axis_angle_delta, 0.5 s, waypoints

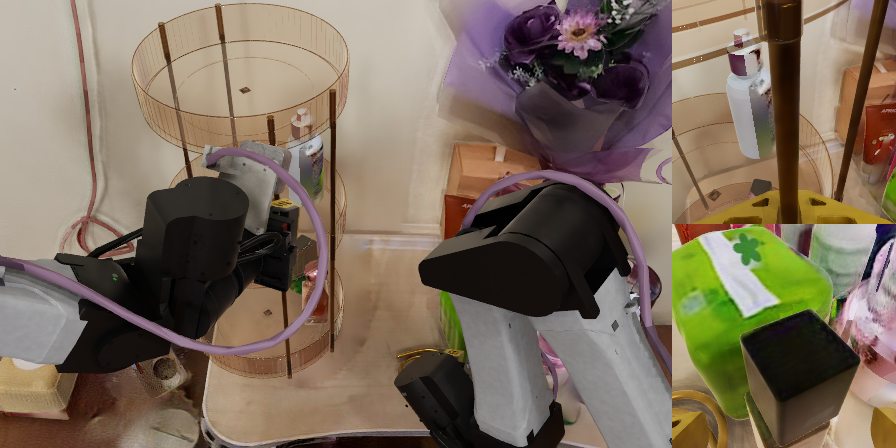R 277 -193 76, 87 -28 -41, -29 -96 5, 64. L 287 58 331, 91 -32 -24, -34 -94 -1, 5. Camera -225 -15 806, 72 2 -69, 3 -100 0

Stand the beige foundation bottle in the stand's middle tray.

right position: 2.0 -0.6 -1.4; rotation: 0.25 -0.87 0.43 2.5; gripper: 6.5
left position: -0.2 0.0 -0.8; rotation: 0.31 0.94 -0.17 1.6; gripper: 0.0
